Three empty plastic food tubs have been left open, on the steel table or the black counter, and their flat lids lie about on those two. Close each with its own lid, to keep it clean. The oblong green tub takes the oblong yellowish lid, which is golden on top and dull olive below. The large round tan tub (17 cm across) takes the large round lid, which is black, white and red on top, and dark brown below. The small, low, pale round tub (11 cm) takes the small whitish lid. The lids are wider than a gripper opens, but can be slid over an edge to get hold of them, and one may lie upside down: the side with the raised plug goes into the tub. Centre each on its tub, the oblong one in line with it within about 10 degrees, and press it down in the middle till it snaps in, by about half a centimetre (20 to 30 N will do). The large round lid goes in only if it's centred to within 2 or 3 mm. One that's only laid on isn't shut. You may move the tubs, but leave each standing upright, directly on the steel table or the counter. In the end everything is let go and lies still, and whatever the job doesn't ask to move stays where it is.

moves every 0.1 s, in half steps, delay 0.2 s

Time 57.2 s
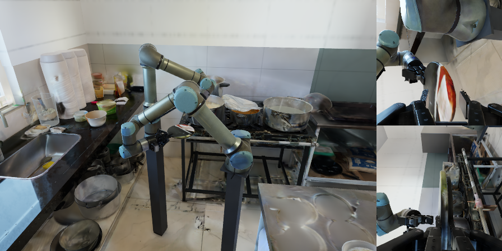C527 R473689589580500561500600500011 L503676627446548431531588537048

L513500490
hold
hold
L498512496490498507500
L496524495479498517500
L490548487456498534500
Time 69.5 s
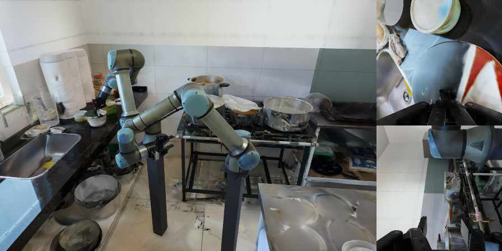C527 R478681557580500561500600500053 L310703710454582465565558549000

L500506500
L501504497
L501506497
L501506497
L501506497
L501506497
L501506497
L501506497
L501506497
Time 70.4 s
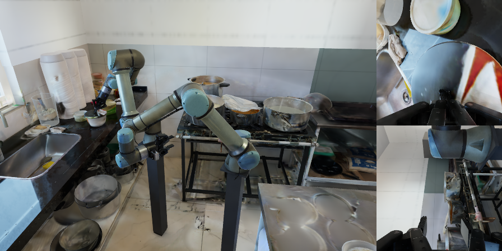C527 R478681557580500561500600500053 L310704710454582466565558550000

L501506497
L500500500
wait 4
L500484500
L503464501
L524438517498500505540
L545426534495500509540
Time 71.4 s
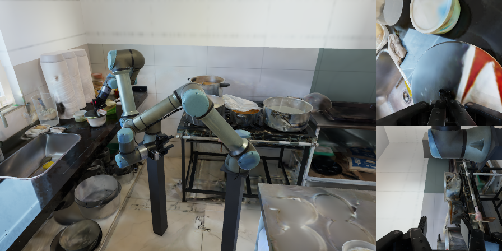C527 R478681557580500561500600500053 L310702710454582465565558549000

L578426561490500516540
L593434573486500518540
L603442582485500520540
L600446579487500519540
L577460559492500515535
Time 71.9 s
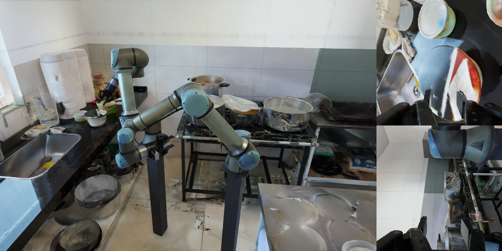C527 R478681557580500561500600500053 L326687722446573459558568544053

L556472542494500510521
L524488517497500504508
L511494510
hold
hold
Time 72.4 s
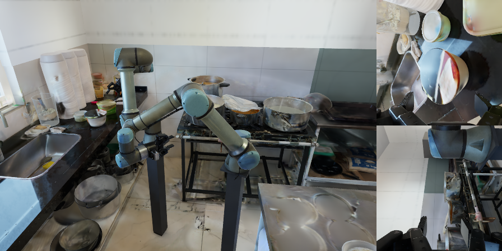C527 R478681557580500561500600500053 L338681731441567455553574541088

hold
hold
hold
hold
hold
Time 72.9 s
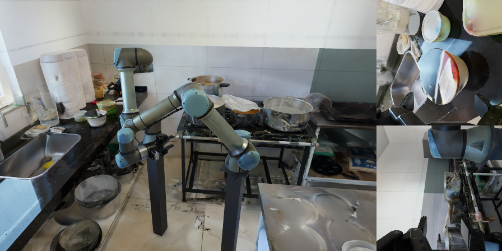C527 R478681557580500561500600500053 L338681731441567455553574541088

hold
hold
hold
hold
hold
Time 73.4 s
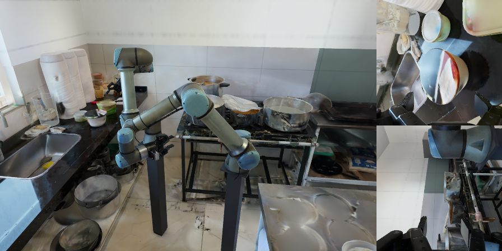C527 R478681557580500561500600500053 L338681731441567455553574541088

hold
hold
hold
hold
hold
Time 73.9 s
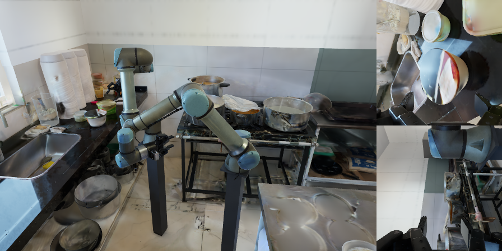C527 R478681557580500561500600500053 L338681731441567455553574541088

done
